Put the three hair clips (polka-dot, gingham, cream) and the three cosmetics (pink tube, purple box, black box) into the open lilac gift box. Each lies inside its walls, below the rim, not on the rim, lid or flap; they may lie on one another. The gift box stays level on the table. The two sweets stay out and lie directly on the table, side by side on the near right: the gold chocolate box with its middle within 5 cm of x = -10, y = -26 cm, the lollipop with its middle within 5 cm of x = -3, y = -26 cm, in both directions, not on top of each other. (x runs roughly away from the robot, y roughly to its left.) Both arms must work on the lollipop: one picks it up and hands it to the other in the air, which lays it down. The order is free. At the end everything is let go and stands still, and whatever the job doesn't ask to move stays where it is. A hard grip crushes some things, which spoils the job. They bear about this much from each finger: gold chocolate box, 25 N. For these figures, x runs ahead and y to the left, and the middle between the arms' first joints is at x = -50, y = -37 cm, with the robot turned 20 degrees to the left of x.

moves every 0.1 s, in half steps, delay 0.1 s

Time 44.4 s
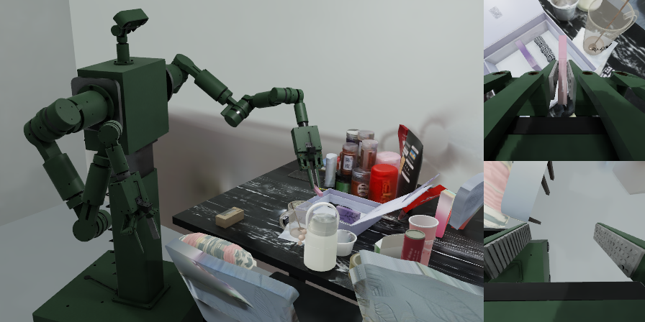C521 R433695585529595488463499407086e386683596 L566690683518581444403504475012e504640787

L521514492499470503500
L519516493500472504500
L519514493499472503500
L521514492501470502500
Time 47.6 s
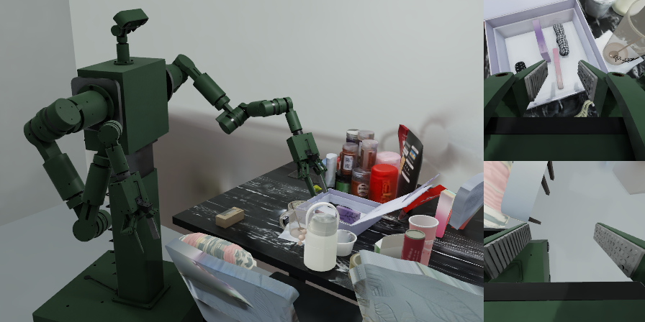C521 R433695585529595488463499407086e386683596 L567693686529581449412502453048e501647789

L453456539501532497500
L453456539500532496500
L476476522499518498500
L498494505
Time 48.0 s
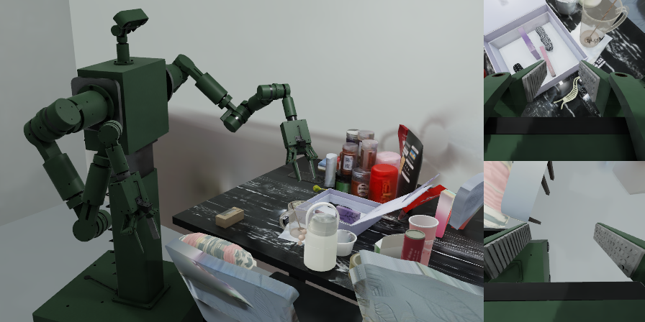C521 R433695585529595488463499407086e386683596 L558685694519581444404504473048e503647798

hold
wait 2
L500504500502502499500e500500500
L499512503504508499500e502498499
L495522504504514499500e502498499
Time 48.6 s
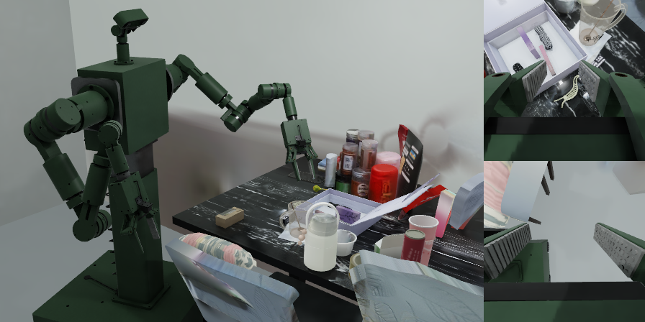C521 R433695585529595488463499407086e386683596 L557686694518581445403505476048e503647798

L492530507506520500500e502496499
L491538510506526500500e504492499
L488538509504528499500e503494501
L487540511504530499500e504492499
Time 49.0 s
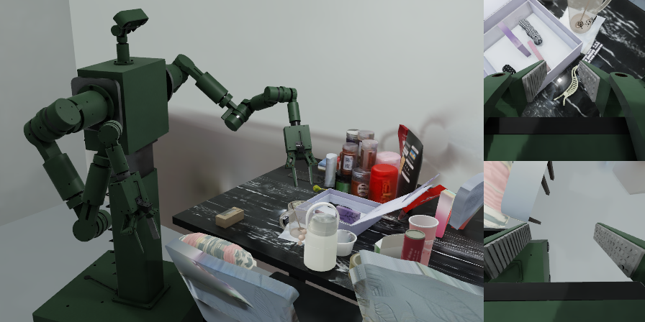C521 R433695585529595488463499407086e386683596 L555694696508583445400506495048e504646798

L485540512502532499500e503490497
L485536512500532500500e503490497
L486530509497530499500e505490496
L488528509497526499500e504490499
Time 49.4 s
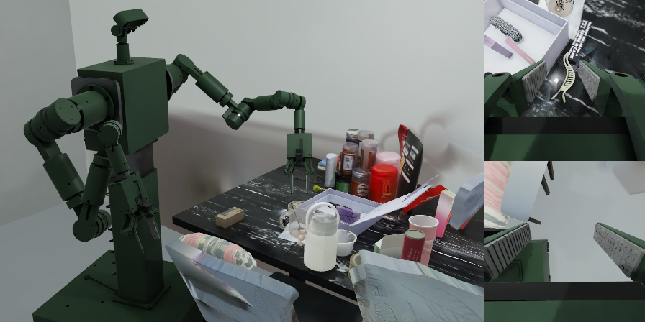C521 R433695585529595488463499407086e386683596 L552702698495583445402507520048e505644798

L488522509497522499500e504492499
L489516506496518500500e502494499
L494512502496514500500e502496499
L498506501497508499500e502498499
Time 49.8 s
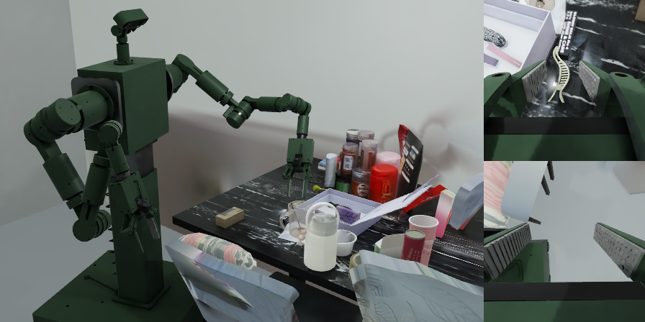C521 R433695585529595488463499407086e386683596 L550706699487582444406509534048e505643797

Le501500502
hold
hold
hold
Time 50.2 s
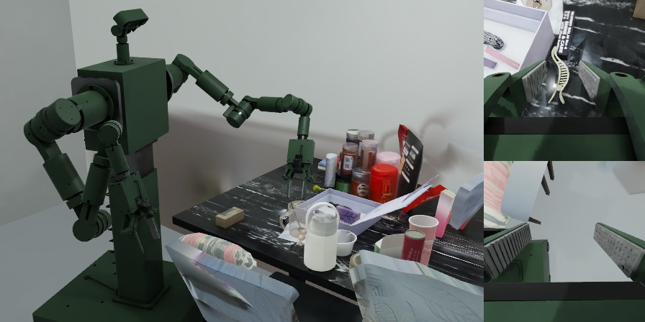C521 R433695585529595488463499407086e386683596 L549707699487582444407509535048e505642797

hold
L502510499
L504520499
L502524499
L500524500
L500522500
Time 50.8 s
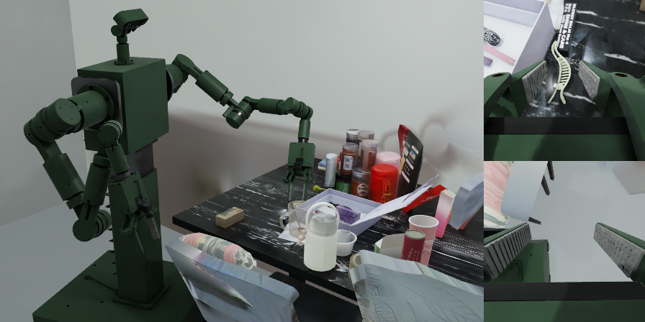C521 R433695585529595488463499407086e386683596 L550711699487582444407509535048e505643796

L500522500
L498516501
L498510501
L500506500500500500464
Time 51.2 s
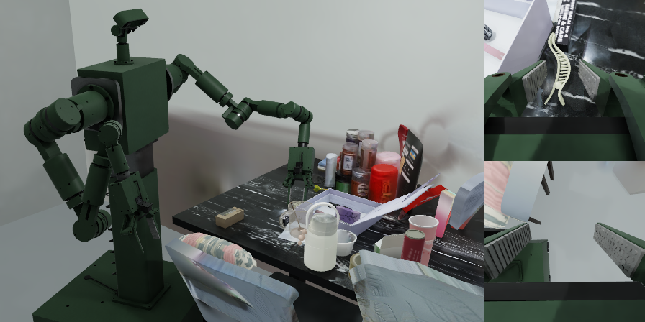C521 R433695585529595488463499407086e386683596 L550714699487582444407509535048e504644796

L500502500500500500464
L499500498500500500475
L499500498500500500495
L500498500
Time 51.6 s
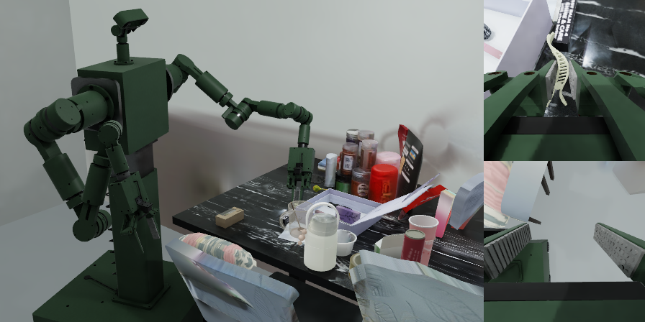C521 R433695585529595488463499407086e386683596 L550715699487582444407509535017e504644796

L500498500500500500495
L500484500500500500495
L500468500500500500505
L502446499
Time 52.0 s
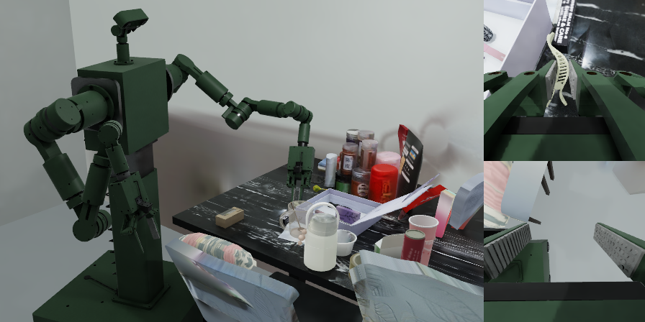C521 R433695585529595488463499407086e386683596 L550711699487582444407509535017e505643796

L500432500
L511422496500494500500
L523414492500488500500
L539430485498480501500
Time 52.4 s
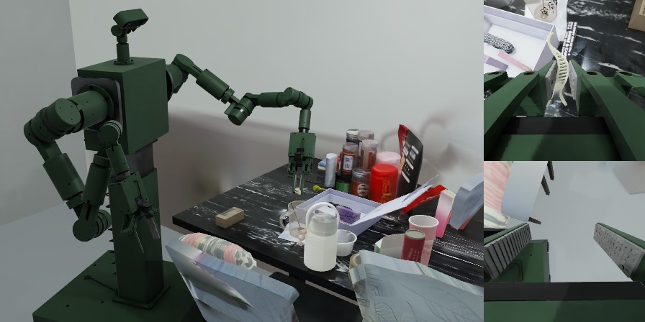C521 R433695585529595488463499407086e386683596 L552695698489582443405509531017e507637796

L553450482499472503500
L553458482499470503500
L553458482498470501500
L528476490500484500500
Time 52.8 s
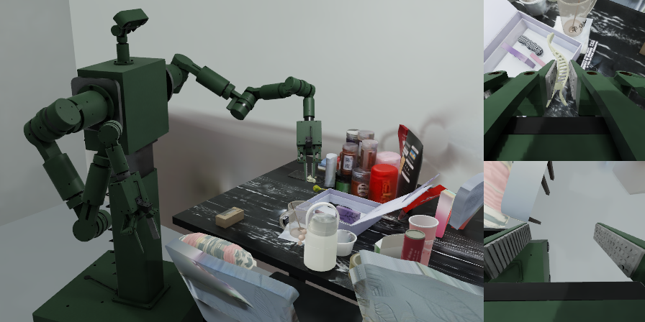C521 R433695585529595488463499407086e386683596 L564685695501581441401507508017e508632794

L503492497
hold
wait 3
L510506498501486502500
L519512495499472503500
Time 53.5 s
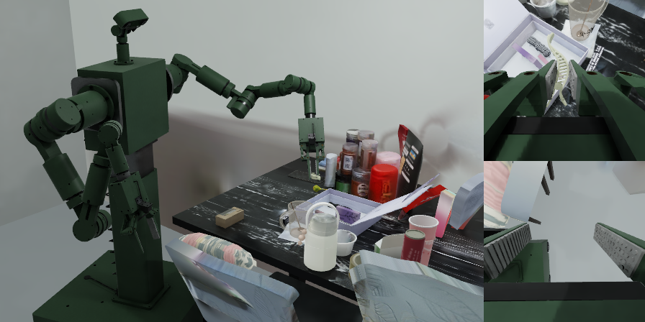C521 R433695585529595488463499407086e386683596 L566684694504581442400507502017e508631793

L521516494499470503500
L519516495501470502500
L519514493501470502500
L519516493499470503500
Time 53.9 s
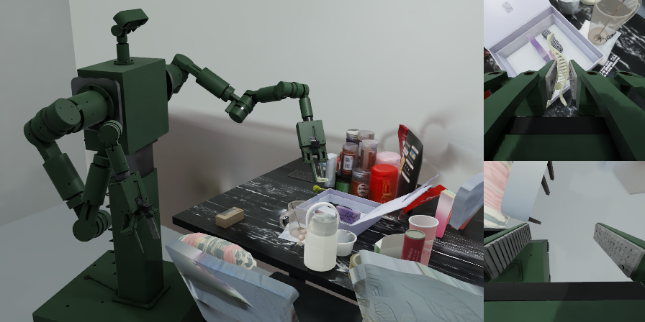C521 R433695585529595488463499407086e386683596 L571687693517581444403505478017e507636794

L519516493499472503500
L519516493499472503500
L521514492499470503500e487518477
L521514492501470502500e485516471
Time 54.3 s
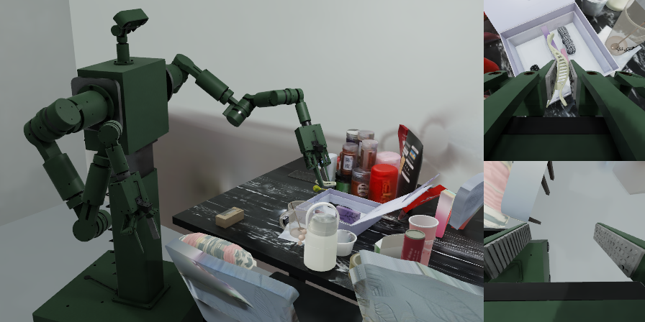C521 R433695585529595488463499407086e386683596 L576690691528581449411503455017e505640791

L518514491501470502500
L519514493499470503500
L519514493499470503500
L519514493501470502500
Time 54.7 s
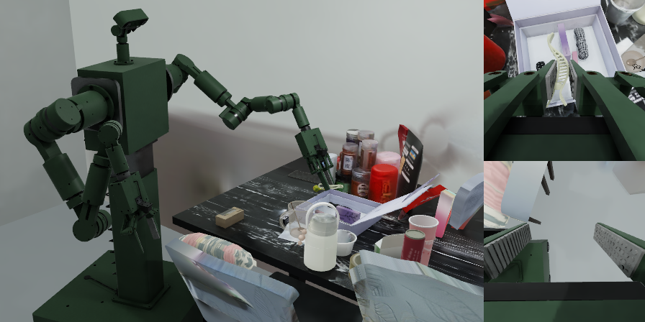C521 R433695585529595488463499407086e386683596 L580693690538582457424501435017e502641785

L516516492499474503500
L514518493498478501500
L509522497500486500500
L503524497501494502500
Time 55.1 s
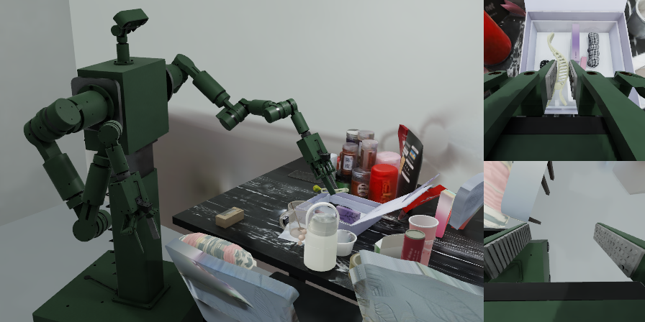C521 R433695585529595488463499407086e386683596 L584697689545582463436500423017e500641780

L499526498
L500526500
L498528501
L498526501
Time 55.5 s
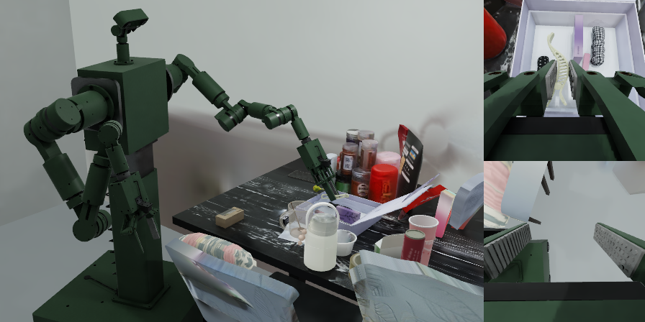C521 R433695585529595488463499407086e386683596 L584703688544582464437500423017e499643779

L500526500
L500526500
L498528501
L498528501
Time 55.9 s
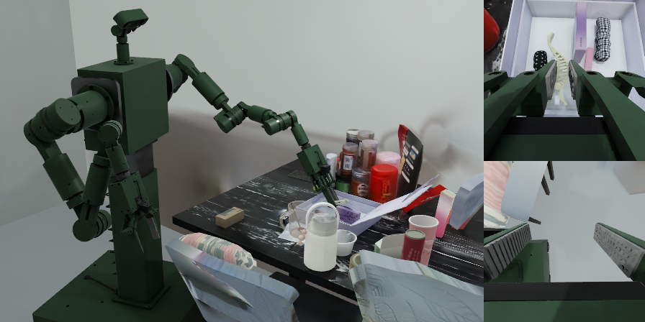C521 R433695585529595488463499407086e386683596 L584709689544582464437500423017e498644779

L498522501
L500518500
L500514500
L498510501
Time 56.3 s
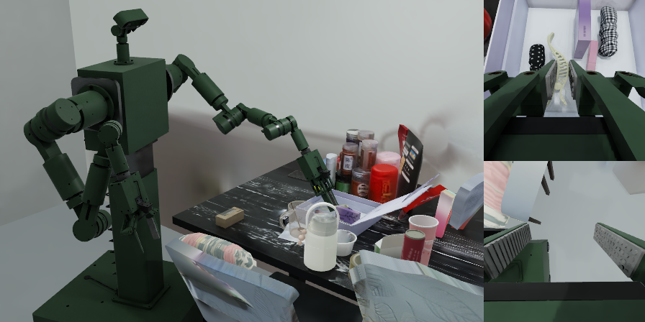C521 R433695585529595488463499407086e386683596 L584713689544582464437500423017e498646779

L500506500500500500514
L500502500500500500512
L500498500500500500508
hold
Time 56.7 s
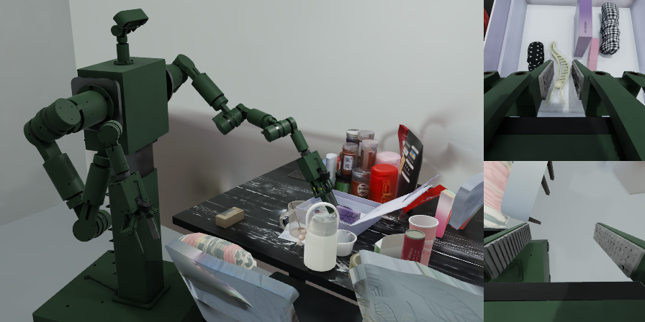C521 R433695585529595488463499407086e386683596 L584714689544582464437500423027e498646779

L499482498
L499464498
L495442498499504498500
L489428500499508498500
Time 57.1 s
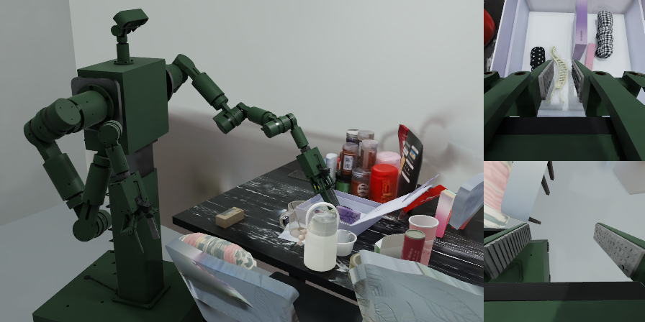C521 R433695585529595488463499407086e386683596 L583706688544582463436500423027e499645780

L467436497501520497518
L445446495502530495518
L441454496503532497513
L442458498503532497500
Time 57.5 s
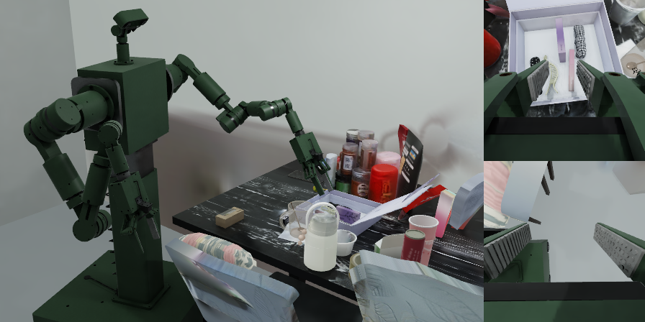C521 R433695585529595488463499407086e386683596 L572694688538582457422503438044e501645785

L470476498501516497500
L496494500
hold
hold
